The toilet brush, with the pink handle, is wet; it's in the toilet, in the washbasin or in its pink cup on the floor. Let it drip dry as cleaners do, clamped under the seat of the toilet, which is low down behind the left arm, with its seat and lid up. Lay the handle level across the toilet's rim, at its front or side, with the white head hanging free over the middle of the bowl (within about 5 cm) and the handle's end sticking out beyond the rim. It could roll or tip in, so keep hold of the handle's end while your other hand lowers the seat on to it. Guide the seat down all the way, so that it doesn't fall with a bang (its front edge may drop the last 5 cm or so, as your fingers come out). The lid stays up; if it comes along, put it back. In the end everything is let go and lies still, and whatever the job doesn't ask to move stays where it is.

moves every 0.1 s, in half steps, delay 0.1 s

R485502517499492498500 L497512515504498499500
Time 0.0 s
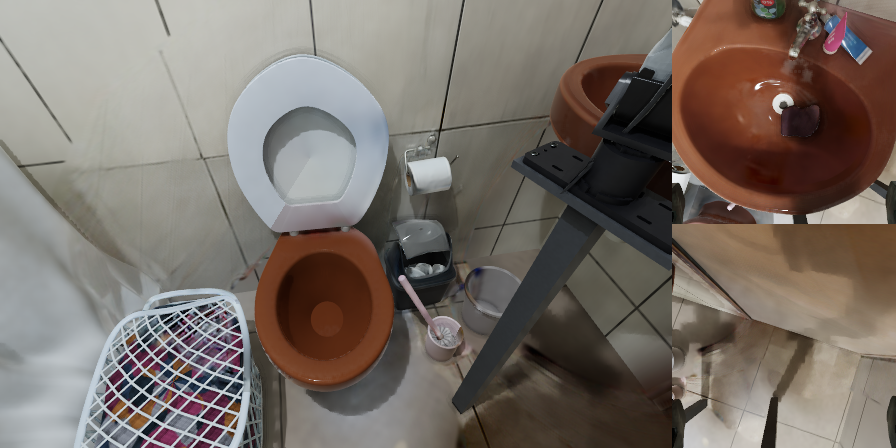C546 R696501263543588521549497413098 L636502369542586528550504413098

R471506534497484500500 L494524531507496499500
R452506552496476495500 L485536548512496498500
R440500556496472493500 L475538554516496497500
R444496548497476490500 L472532548516498497500
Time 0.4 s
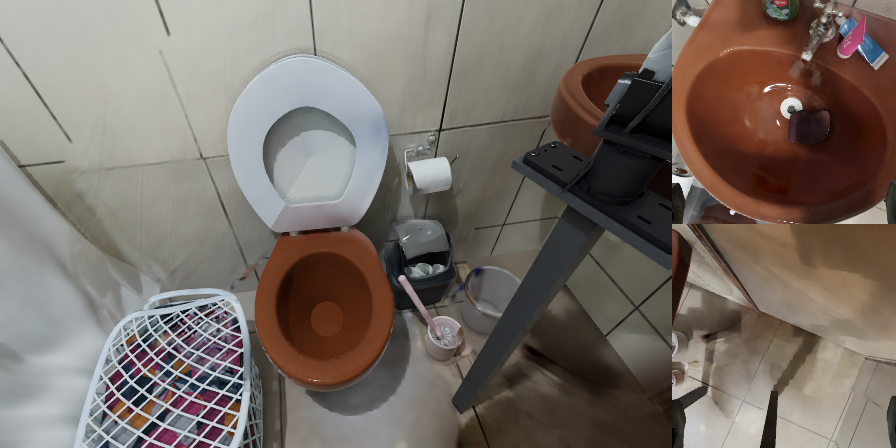C546 R689504272538589525561496421098 L636509377541585533553507416098

R444498543498478488493 L473534546515498496495
R443504541497476490493 L474538550515498496495
R443504538498476491500 L473542546512500496500
R447504536498476491500 L471544544512500496500
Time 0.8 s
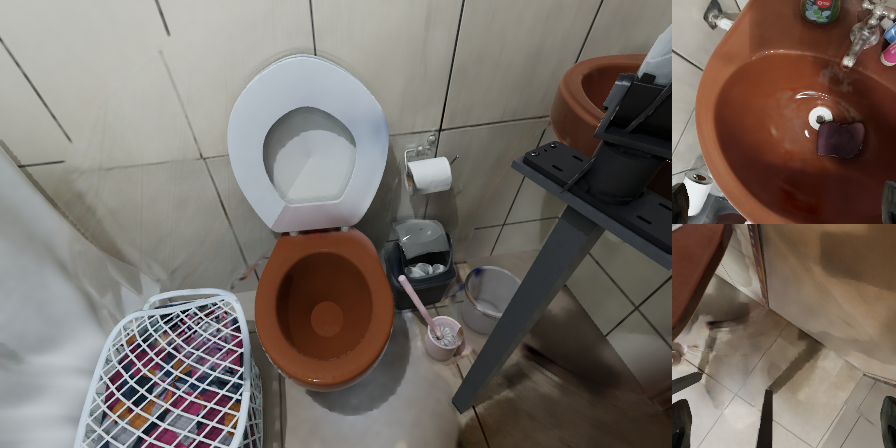C546 R679505280536588530574492434092 L632518386539583540557512419094

R445508534498476491500 L471544544512500493500
R446508531498476491500 L472542541509500492500
R447508527500476490494 L473542540508502491495
R449510526500476490494 L474544541508502491495
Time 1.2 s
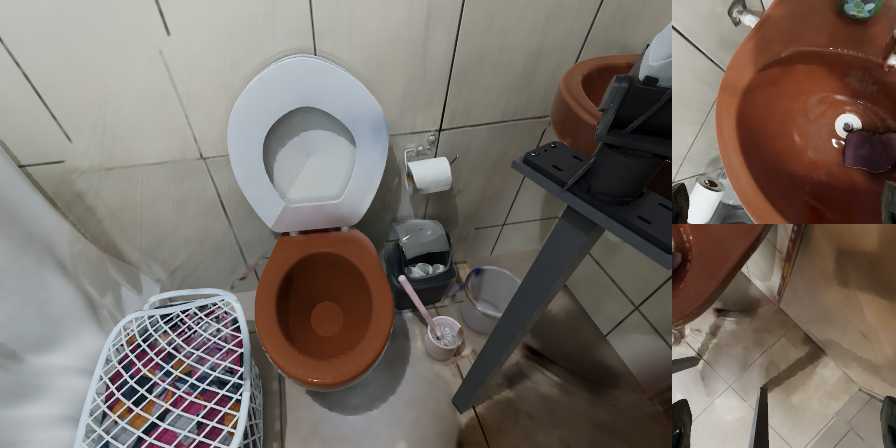C546 R669508287532588534585489448089 L627528395540579546561515422091

R451510525500476490500 L475546539505502491500
R451510522500476490500 L473552537502502490500
R451512522498474488500 L470558540501502489500
R452512521500476490500 L472560536500502487500
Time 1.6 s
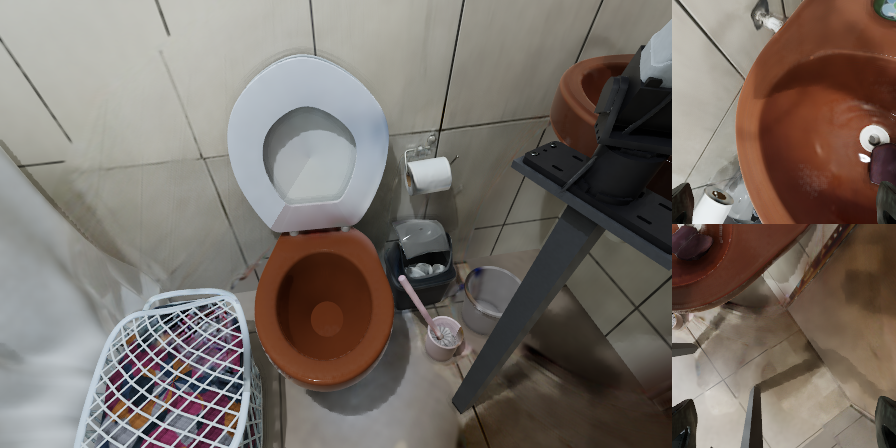C546 R659512292529588538592485465087 L621536404542575551565515425089

R454512519500476490494 L471560534499502486495
R454512519500476490494 L470560532499502483495
R455512518500476490500 L470556530499502483500
R456512515500476490500 L469558525498502481500
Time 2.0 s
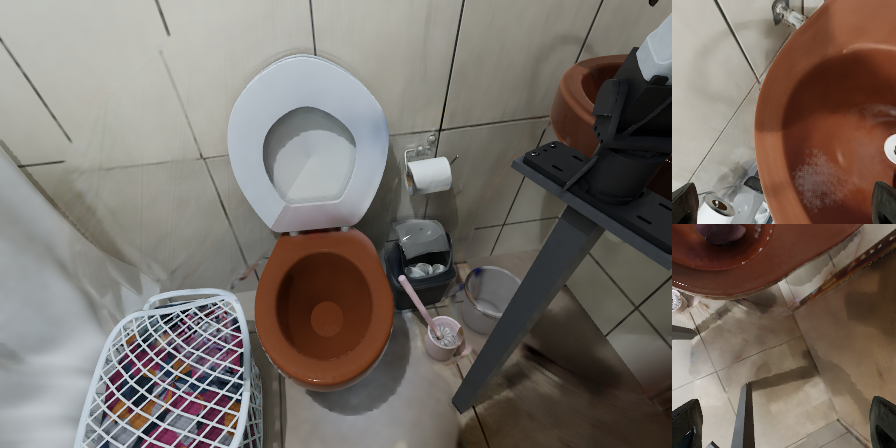C546 R649515296525588540597481483081 L615547411544572553569511428085

R456514515501474489500 L467558527499502480500
R456512515501476489500 L465556523498502478500
R456512515501474489494 L464558519497502477495
R456514515501474489494 L463556518498502476495
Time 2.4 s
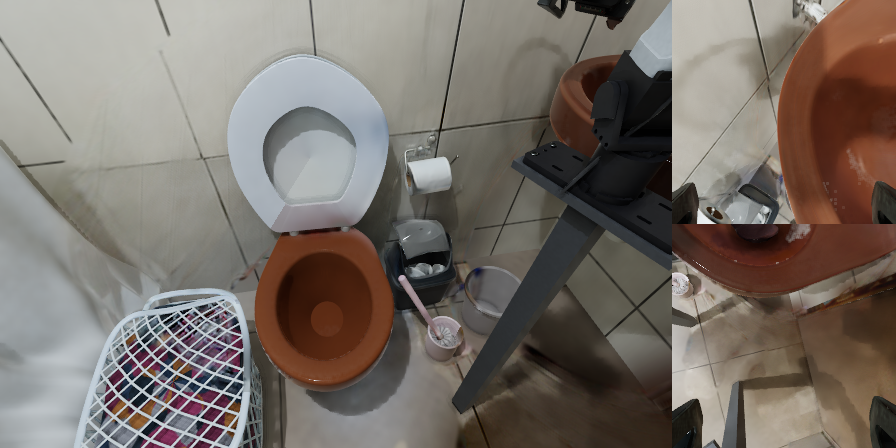C546 R640519299521588542597477500079 L607557417548568555572504431082

R457514514501474489500 L465554513498502476500
R456516513500472487500 L464554509499502473500
R455516514500470487500 L461554509500502472500
R456516513500472487500 L461552506500502472500
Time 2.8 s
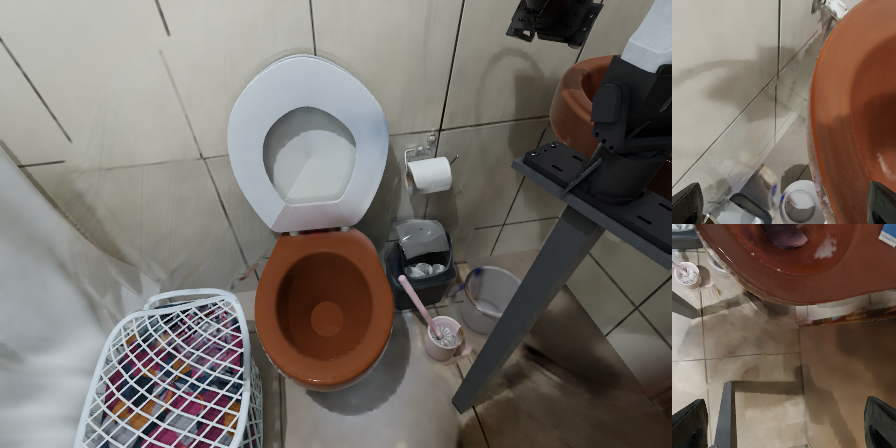C546 R631522302518588545595473516076 L599567421553563556575495434080

R455518514499470486494 L462554500500500472494
R453520512499470486494 L460552499500500472494
R456520513500470484500 L462552495499500470500
R455518511500470484500 L461552493500498472500
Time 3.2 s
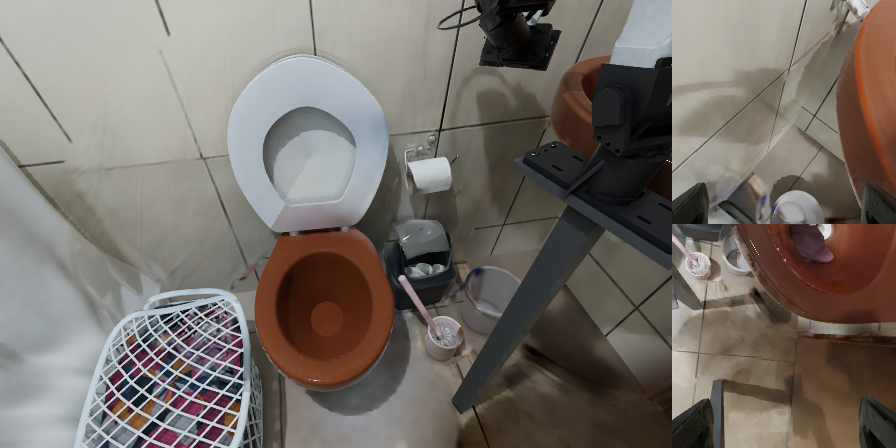C546 R622526303514588546589468533071 L591578422558558558577485439075

R452520511500470484500 L461552493503498472500
R453520512500470484500 L464550493503496475500
R452520511500470484494 L464552491501496476494
R452520511502470483494 L464552493502496477494
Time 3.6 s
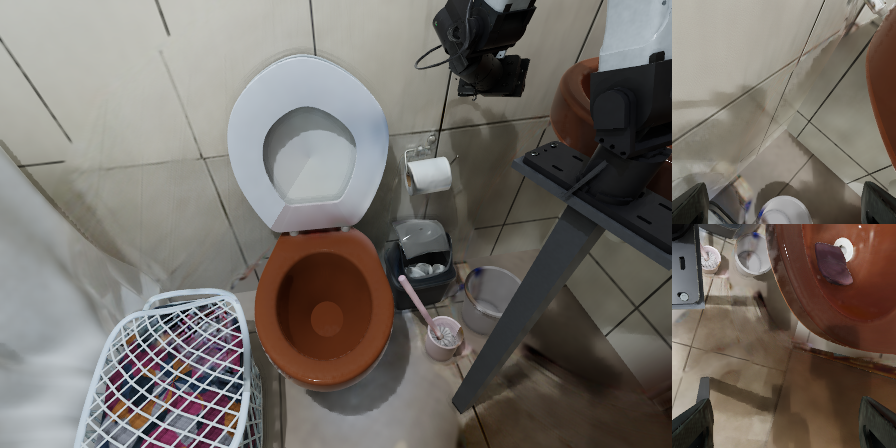C546 R613530305511587548580464548068 L584589421560553560578474444072

R454520509502470483500 L462550498504494479500
R452520508502470483500 L462550500506494482500
R449520508502470483500 L463552496505494483500
R451520506502470483500 L465552495504494486500
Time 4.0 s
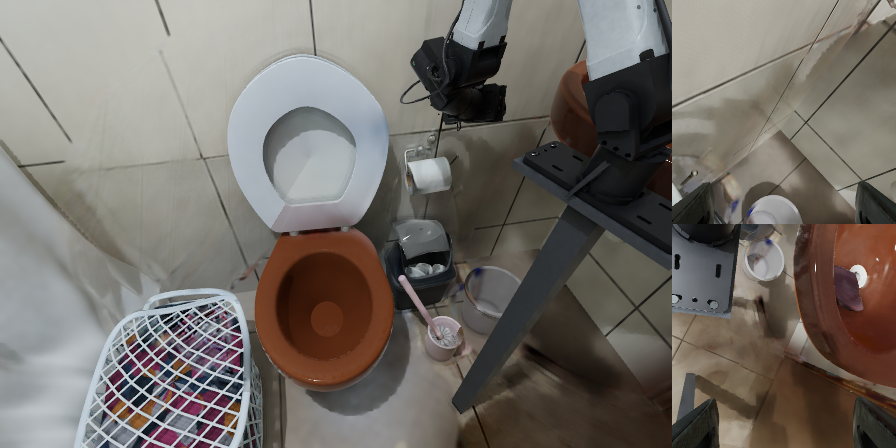C546 R603534306508587549568459561066 L578600419561549562579465450069

R451522506502470483494 L467556494504494489495
R449522508503468482494 L469560494504494492495
R449522508503470482500 L471560493502494493500
R448522506503468482500 L476564489499494496500
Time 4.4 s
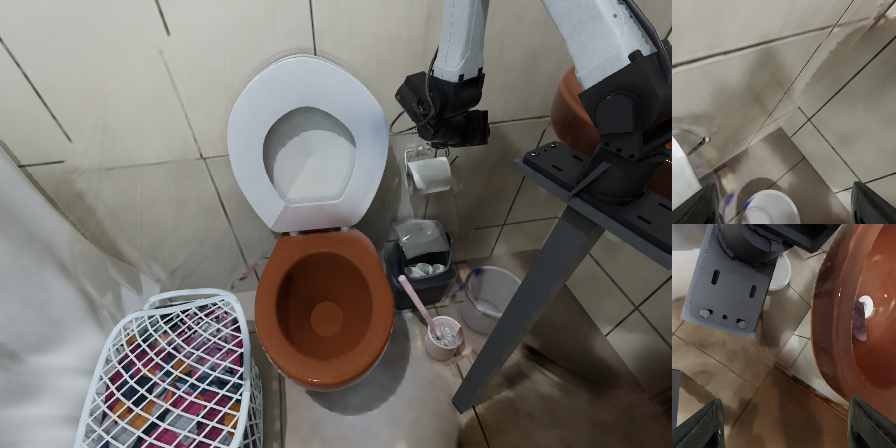C546 R594538306506586550554455571060 L573612416559549564580460456065

R448522506503468482500 L476566489499494498500
R448522506505468483500 L476566489498494501500
R447524505503468482494 L476572486495492507500
R445526506505468481494 L475576485493492511500
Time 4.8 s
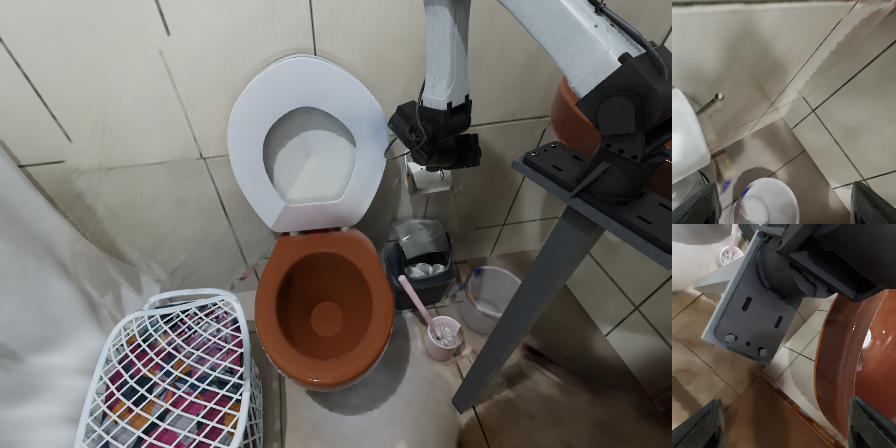C546 R584543307503586551538452579058 L571623413557551564582457461065

R445526506505468481500 L475578485490492510500
R444524510506468482500 L475580482489494514500
R439522511507468484500 L474582480487494519500
R440520512507468484500 L474580480487496519500
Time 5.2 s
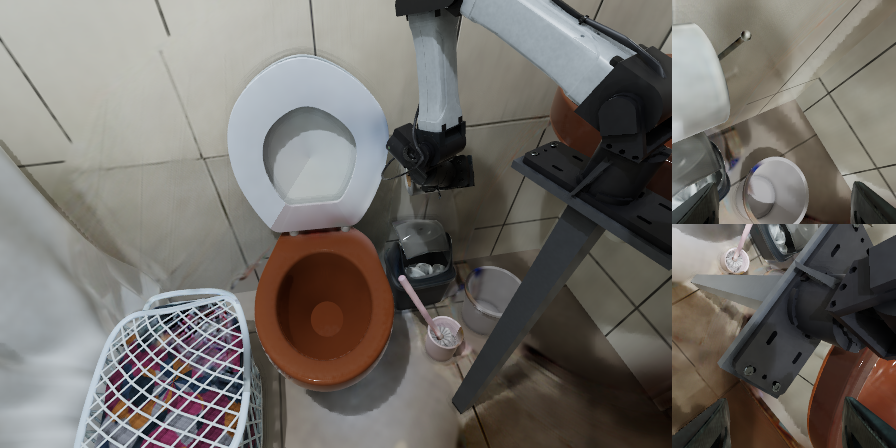C546 R575549307502586552520449584055 L569636409552560561585458468065

R435520515509468482493 L474582477484496521495
R428518520510466484493 L471584474482498525495
R428512522511468486500 L476576473481500524500
R426512527511468486500 L476574471480500526500
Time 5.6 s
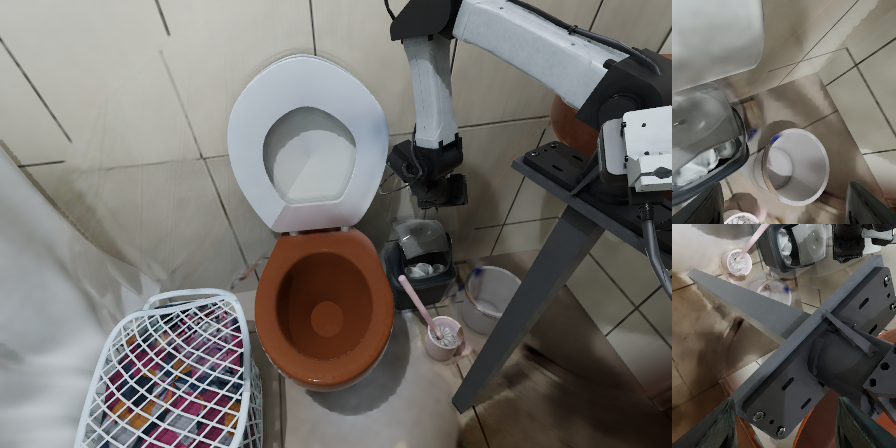C546 R565557307501585552500448585049 L567649405545571555589464474060

R422516530514466486500 L474572472480502526500
R425516528513468487500 L476564473482502525500
R429520530513468484500 L477558475482504525500
R425522535513468484500 L477554475482506525500
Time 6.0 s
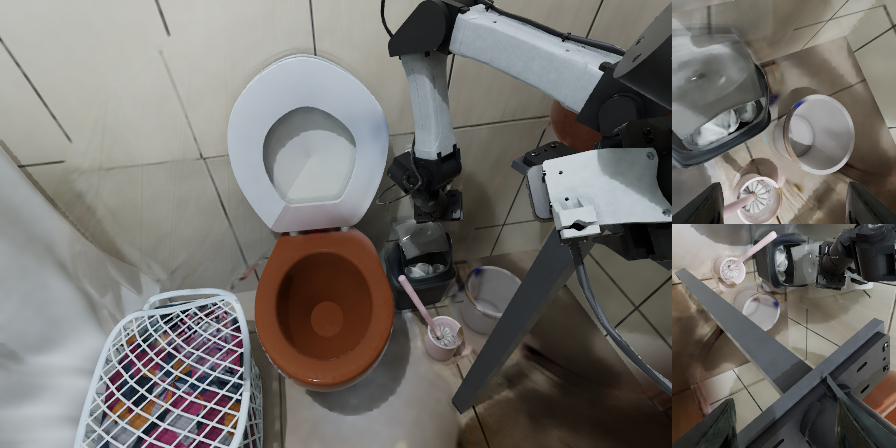C546 R555563310498584555483446582049 L563659401535581547593472478060

R424524539513468484500 L477554475482506525500
R428530541513468484495 L480550475480508526500
R429534542515468483495 L481546474480510526500
R429536545515468483500 L480542475480510526500
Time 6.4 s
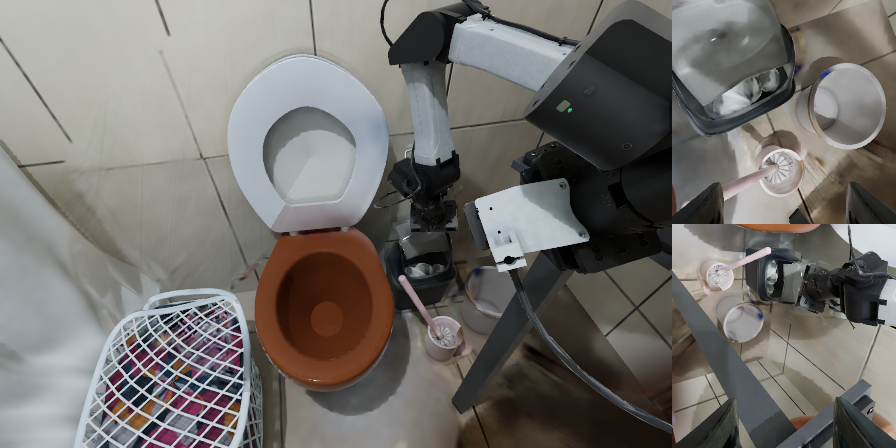C546 R545571315495581558467444576045 L560666397526589537596481478060

R447522533511476486500 L483532483487508519500
R452522536513478487500 L483528483487508519500
R448524547514478489500 L482528481485510520500
R441536558514476486500 L481530480483512524500
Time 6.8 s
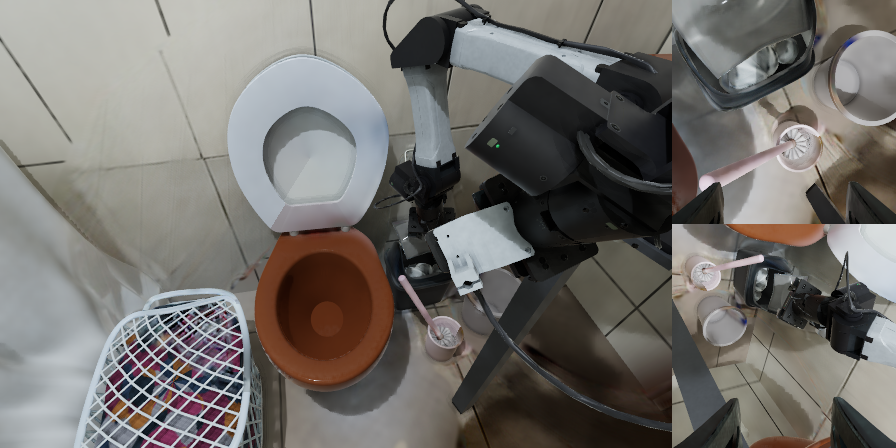C546 R537578320493579560455444569045 L557670394518594530597489477060

R460530543511482486500 L486526483487510519500
R467530548513482487500 L483524483487510519500
R468530562514482489500 L480522482485510520500
R465540575516482487500 L478522482482512522500
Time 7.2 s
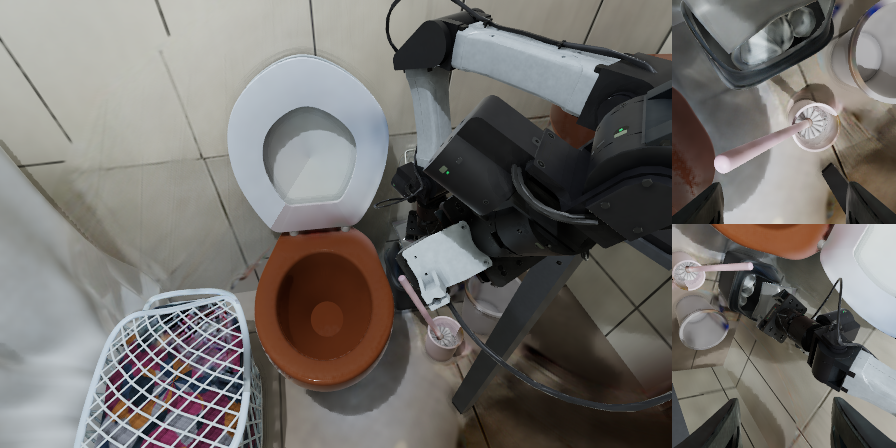C546 R531586325491577563444444561045 L554674391509597522597496475060

R481532559511486486500 L483518485487510519500
R486534558511486486500 L480516485485510520500
R481530565514486489500 L480516482485510520500
R480534570516488487500 L479516484485510520500
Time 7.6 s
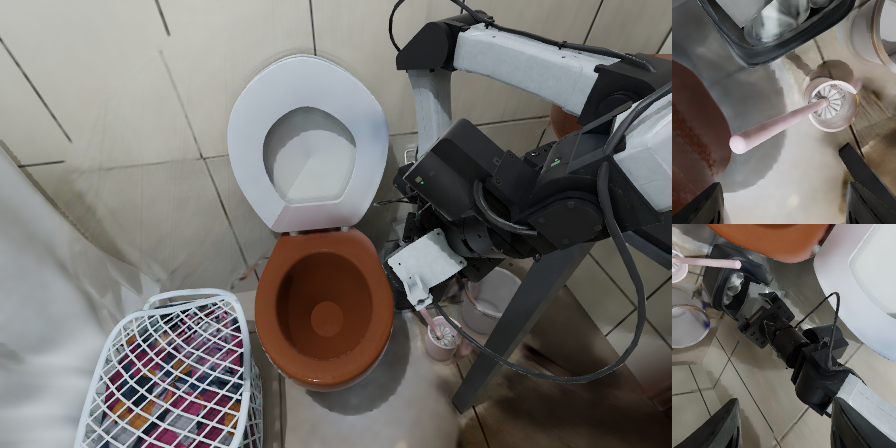C546 R528594333490575565436445554045 L551676389501599515596503471060

R492536560513490487500 L482516484487510519500
R495528551511492488500 L486512486487510516500
R495518548511492491500 L488510489489508514500
R493510545511494494500 L488508492492508512500
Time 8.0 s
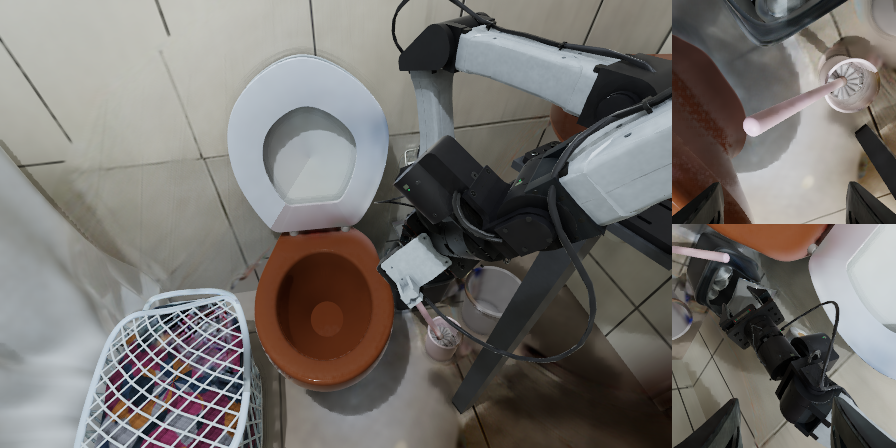C546 R527602339491573567430447548045 L549677387494599509594509468060

R496508539511496494500 L489508493492506509500
R498508535509498495500 L492508494494506508500
R498508533509498495500 L495508494494506508500
R498506533507498496500 L496508495495506507500
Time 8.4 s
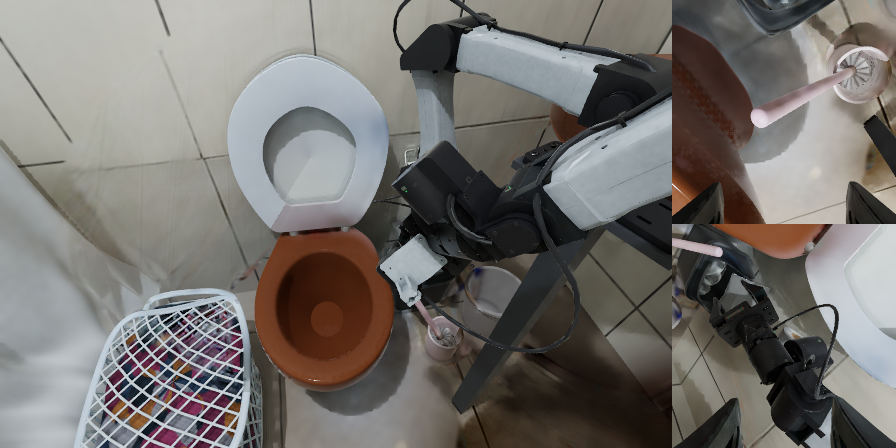C546 R527605342491572569428448545045 L547677386490599506594512467060

R498504533507498496500 L496508495494506505500
R497504534507500496500 L496508495494506505500
R496500529507500499500 L497508497495506504500
R498498523507502499500 L499506498497506503500
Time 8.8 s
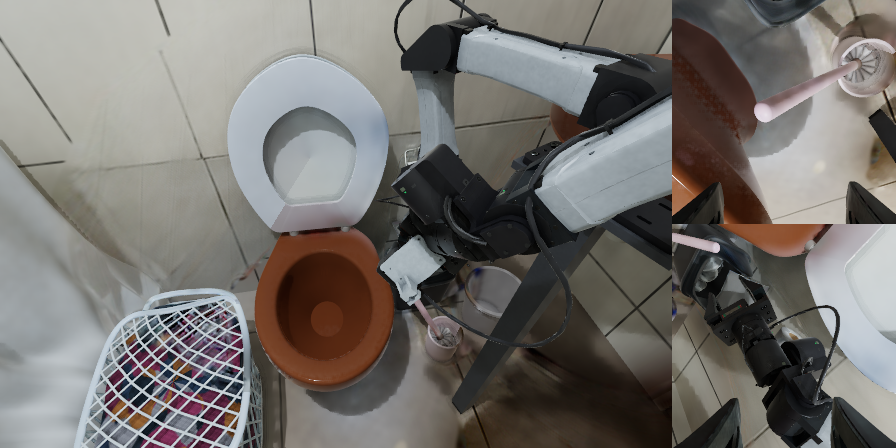C546 R527606344491571569426449543045 L546677386488599505593513466060

R498496520 L500506497497506503500
R500496518 L502506499
R497496518 L502506499
R497496518 L503504497
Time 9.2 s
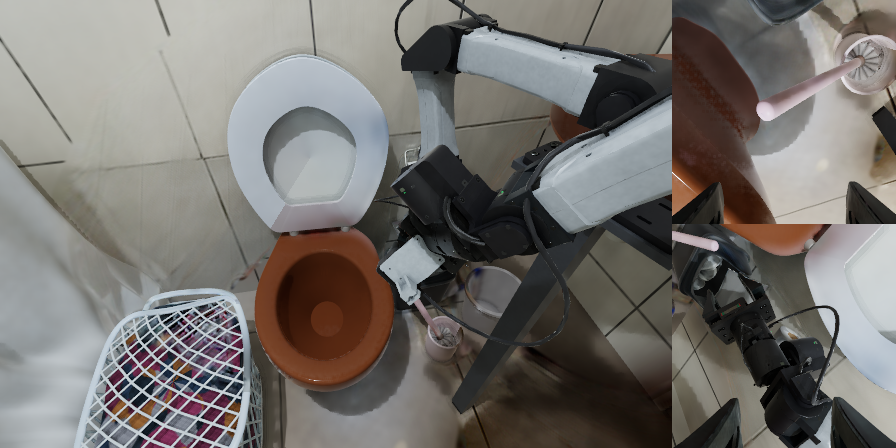C546 R527606345491571570426448543045 L546678386487599504592513464060

R500496516 L502502499
R502496512
R501498507
hold
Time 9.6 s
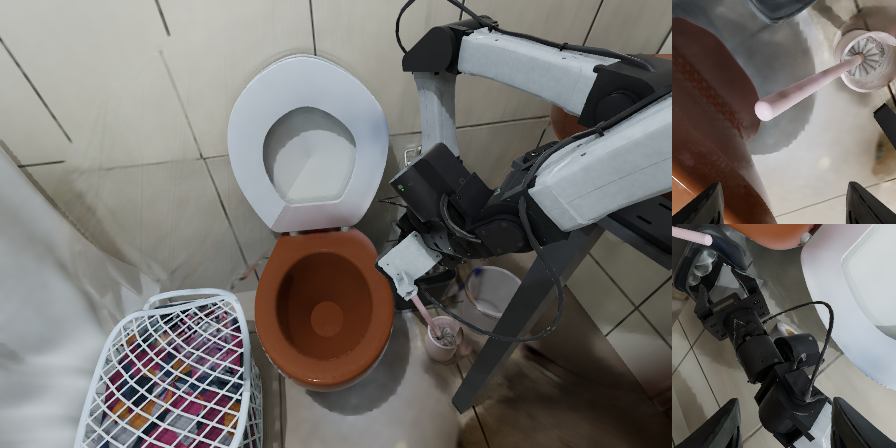C546 R527606347492570571426448543045 L546678385487599504592514463060

hold
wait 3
L496522501
L493544504501500504500
L490566500501500507500
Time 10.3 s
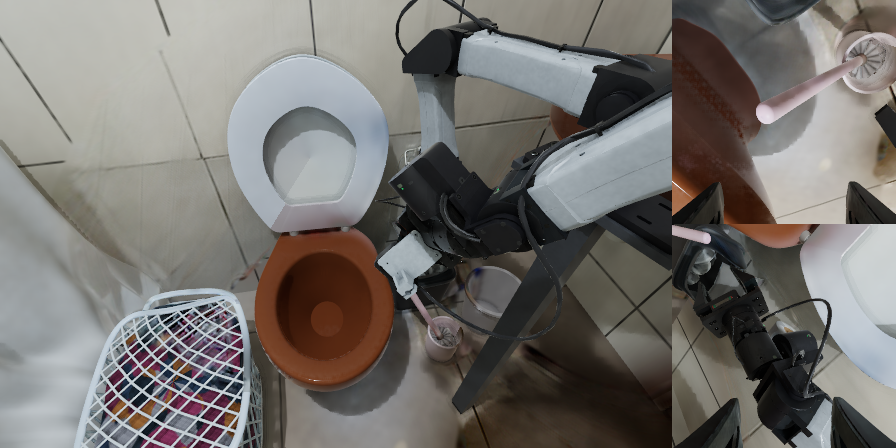C546 R527606347492569572426448543045 L546681386486599504592514463060

L488576494501502507500
L487564497501502507500
L487554500
L484548505
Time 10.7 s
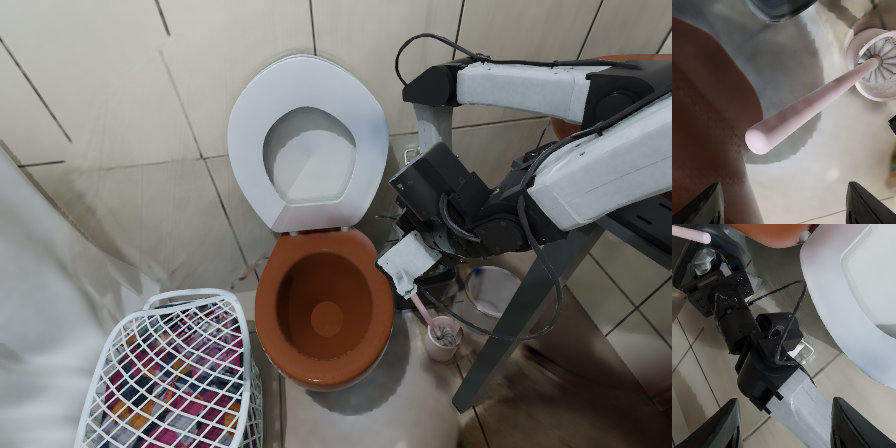C546 R527606347492569572426448543045 L545694385483599504591517462060

L482542507
L487536500500500503500
L489530499
L489524499
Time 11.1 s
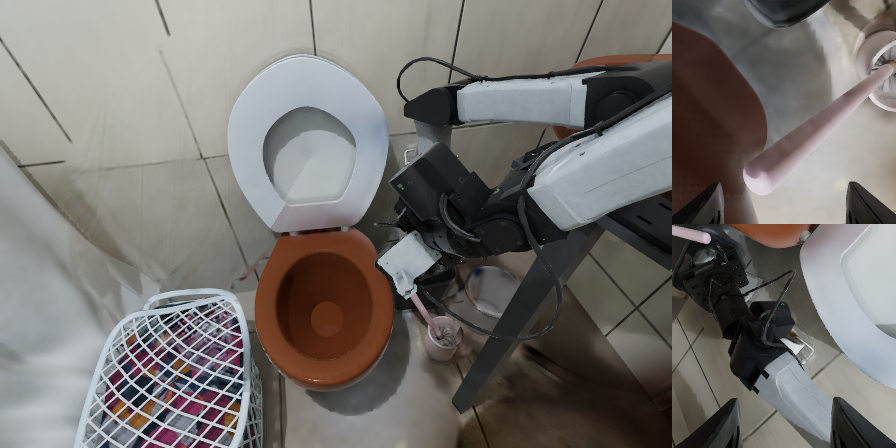C546 R527606347492569572426448543045 L544701386482598505590518461060

L489518499
L487516500
L489512499
L487512497
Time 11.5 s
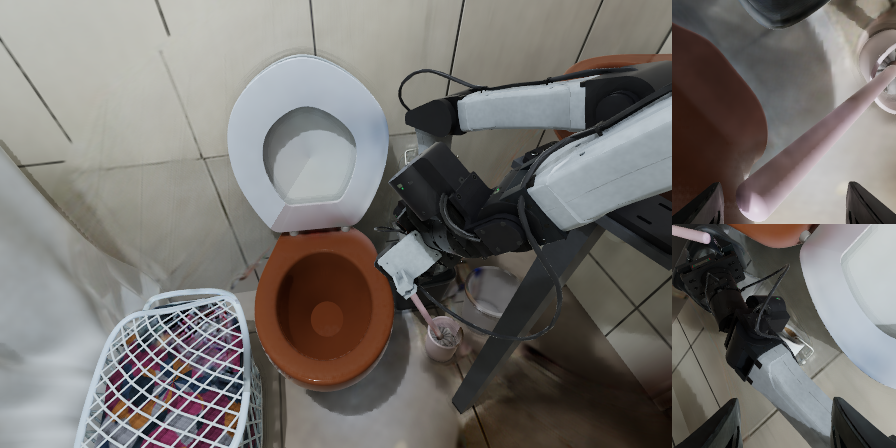C546 R527606347492569572426448543045 L544704386482598505590518460060

L487512497
L487512497
L489508496
L489504496
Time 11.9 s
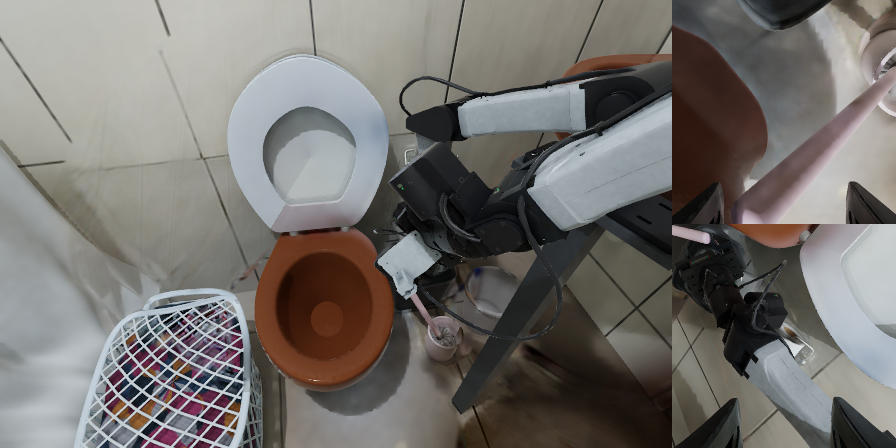C546 R527606347492569572426448543045 L544706386482598505590518460060

L489500496
L487498497
L487498497
L489498499
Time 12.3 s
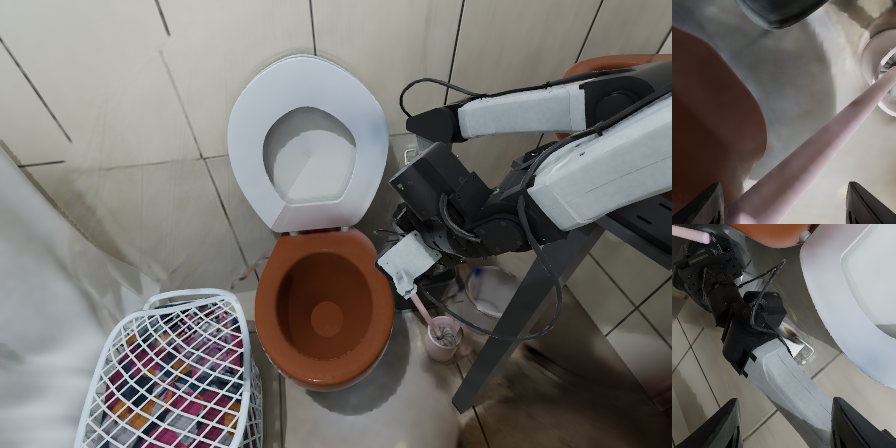C546 R527606347492569572426448543045 L543706386482598505590518460060

L492498499
L494498502
L496498501
L497498503
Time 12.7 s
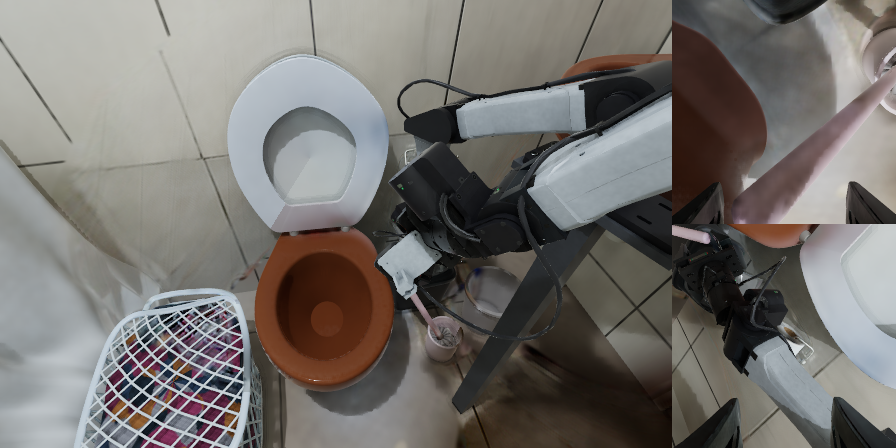C546 R527606347492569572426448543045 L543706385482598504590518461060

hold
hold
L498498504
hold
hold
L498498504
hold
L498498504
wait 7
L512496498497500497500
L525492493494500492500
L535486489489500486492
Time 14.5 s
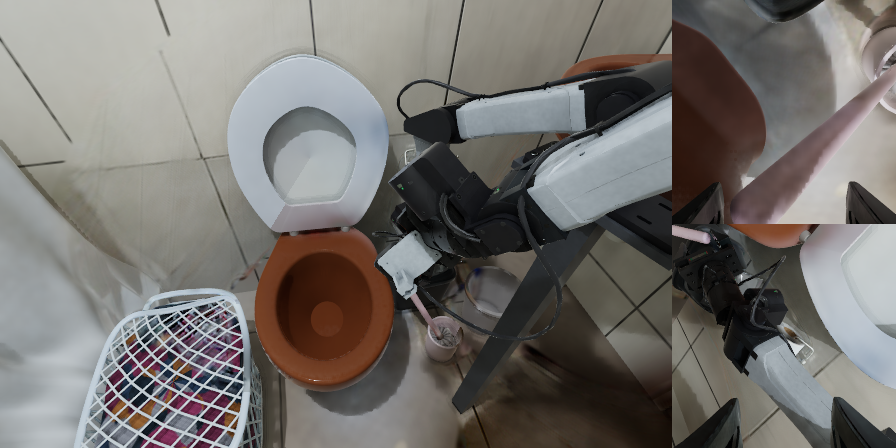C546 R527606347492569572426448543045 L543706384483599502591516461060

L541478490488500482492
L546476496488500479490
L551478500489498478494
L554480500488498476490
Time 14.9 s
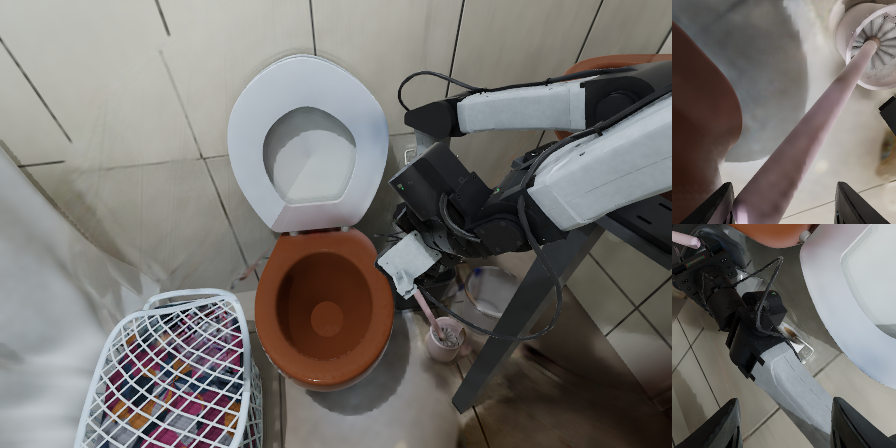C546 R527606347492569572426448543045 L548703380491599491591505460047

L557482497490498475493
L541488506496498483500
L534490513499496486492
L531490513500496487492
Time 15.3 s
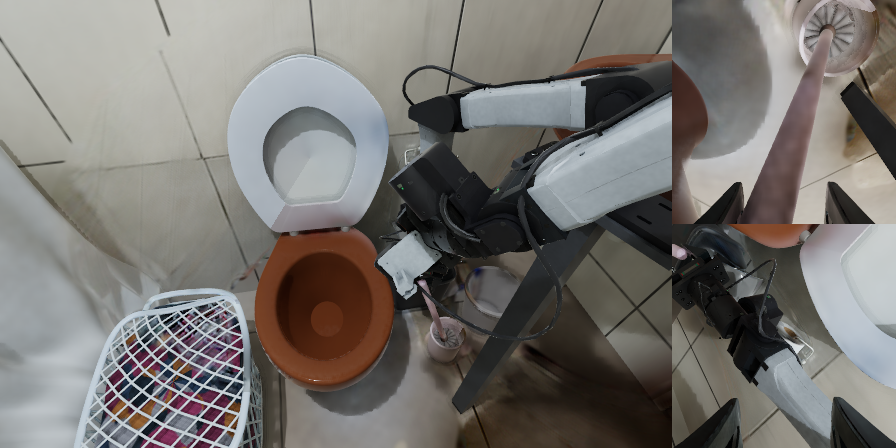C546 R527606347492569572426448543045 L555700376500599483591493460036

L533492515500498487500
L527492517501498489500
L527492517502498490494
L524494517504498492494
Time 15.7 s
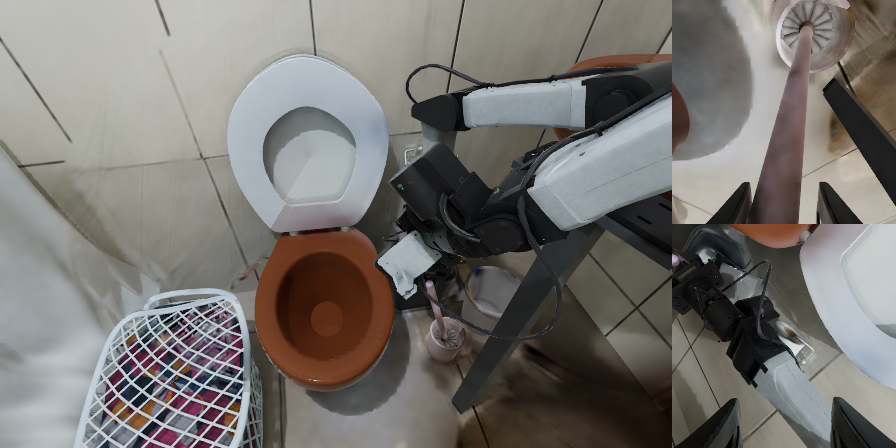C546 R527606347492569572426448543045 L558700375504598480591488460030

L527494514501498492500
L529492510501498492500
L524494511502498493500
L517494512502496493500
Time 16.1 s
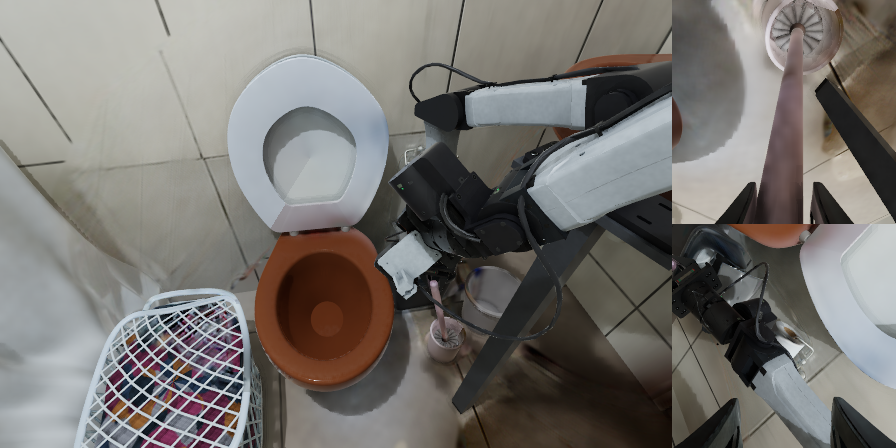C546 R527606347492569572426448543045 L560699375506598479591486460027

L514494511503496495500
L513494510503498495500
L512496511
L510496512
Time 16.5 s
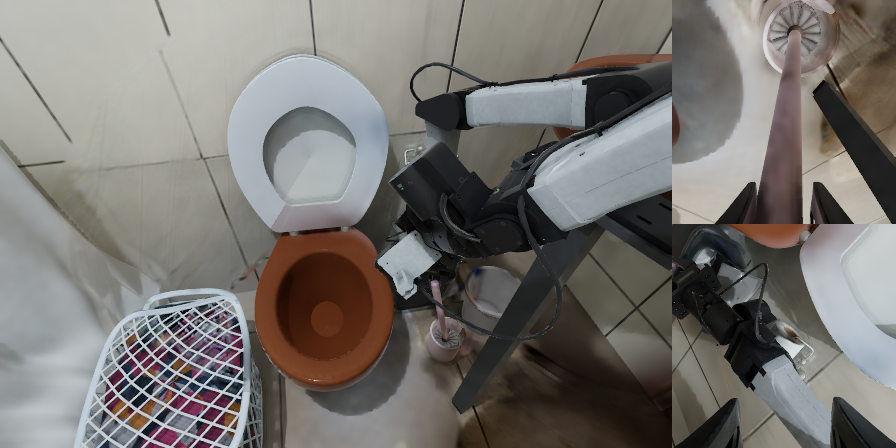C546 R527606347492569572426448543045 L561699375507598480591485461027

L509496511
L506496508
L502498509
L501500504
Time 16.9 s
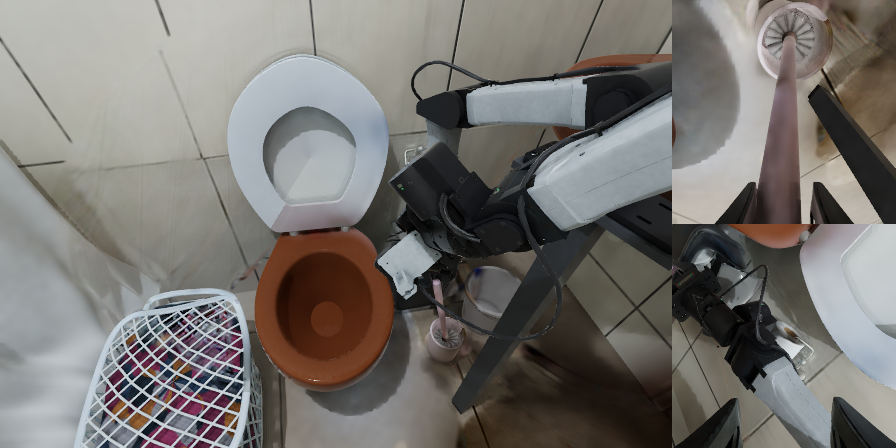C546 R527606347492569572426448543045 L562699376509598480591484461027

hold
hold
hold
L499500498498500501473
L500500500498500501473
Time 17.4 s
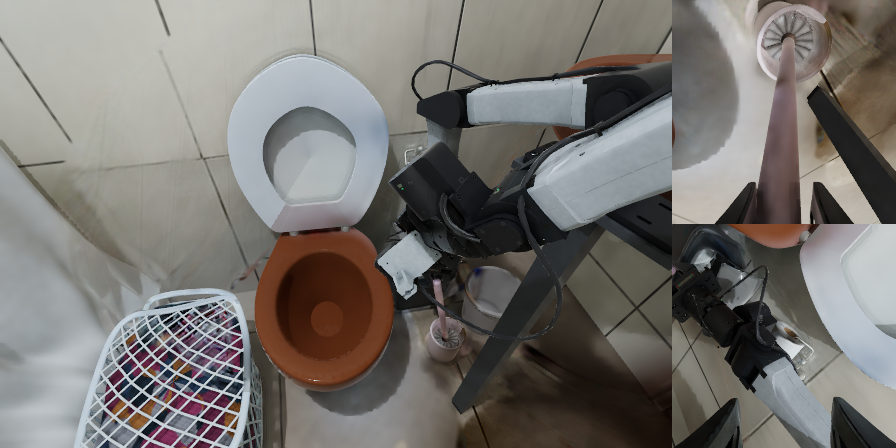C546 R527606347492569572426448543045 L562699376509598480591484461021

L498500501498500501480
L497500503500500500480
L496500501500500500480
L497484503
L497466503
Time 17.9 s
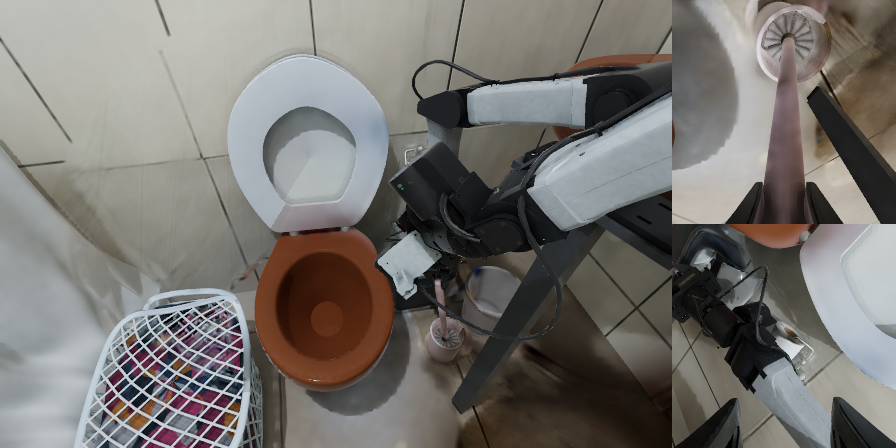C546 R527606347492569572426448543045 L562698376509598480591484461021

L495448507
L495440507
L495434504
L499430498
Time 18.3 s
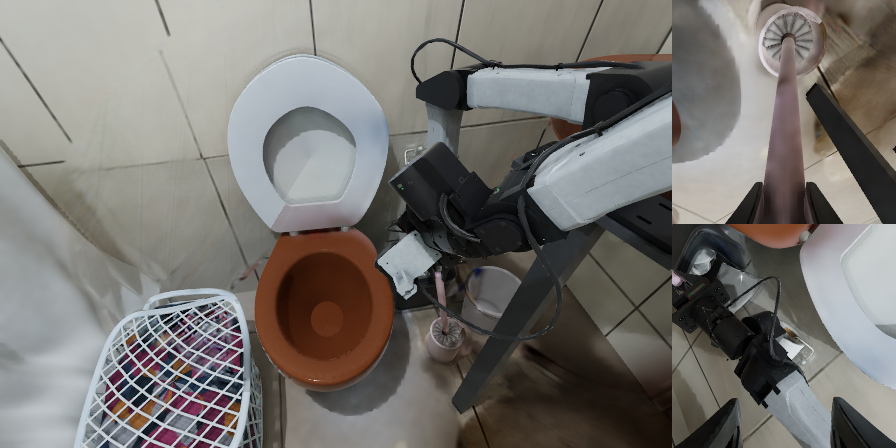C546 R527606347492569572426448543045 L562689378509598481591485461021

L501422494
L499416496
L499402496497498503490
L500390497497498505490
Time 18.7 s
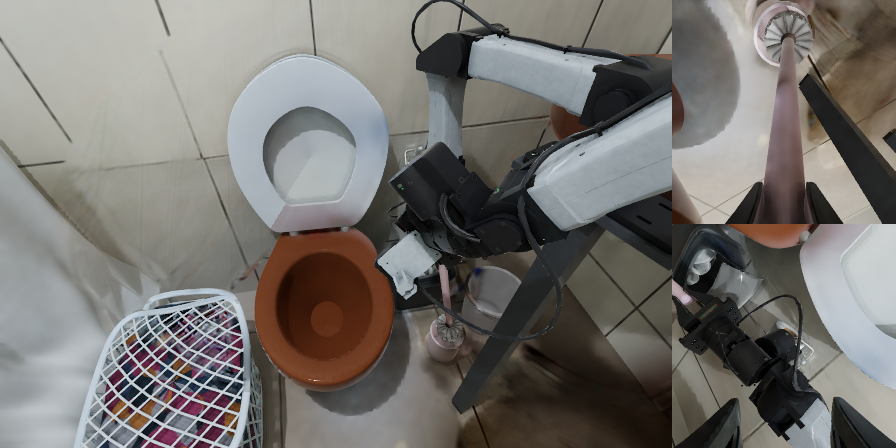C546 R527606347492569572426448543045 L562674378509598480591484461021

L502376496493494511490
L505368493490492516490
L504364489486490521490
L502364483483488524490
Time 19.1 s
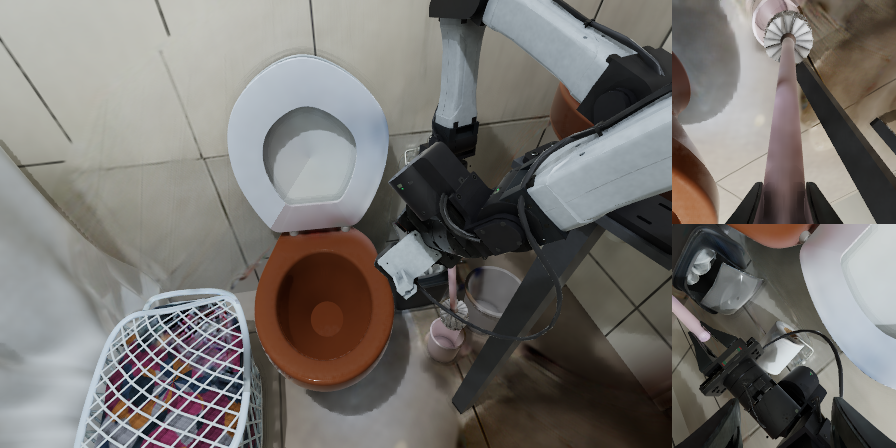C546 R527606347492569572426448543045 L564652379505597478592487464021

L499364477482484528490
L495364475482484532490
L492366471485484535490
L489368465486484537490
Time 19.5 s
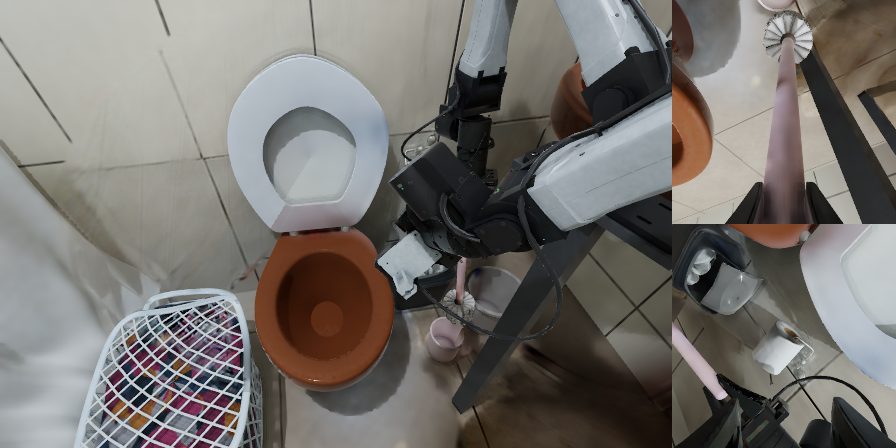C546 R527606347492569572426448543045 L566628375496595468595494470021

L483370460490482542490
L476370455491482546490
L462382451496484552490
L450392451503486557490
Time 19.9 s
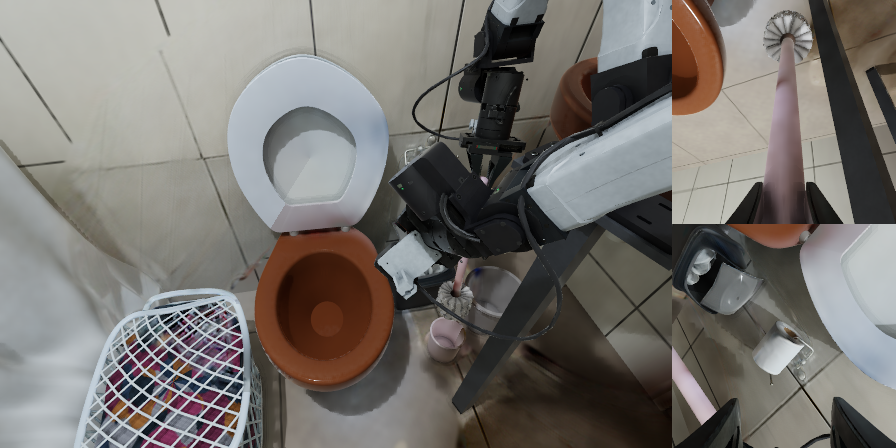C546 R527606347492569572426448543045 L565606370481591463597511478021

L430430462510488559490
L416458473512492560490
L406498486513496554490
L402518490511496548490
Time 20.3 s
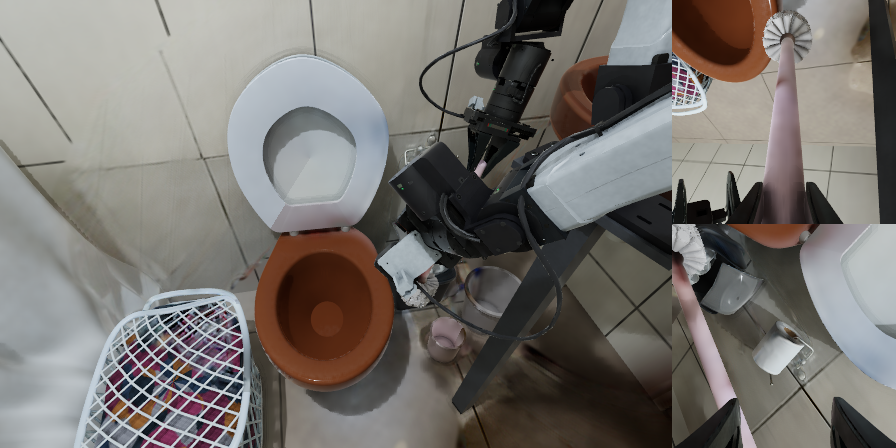C546 R527606347492569572426448543045 L556600368460587472592537486021

L411522485504498540490
L422530471494500533490
L434534461486502527490
L443534461485504523490
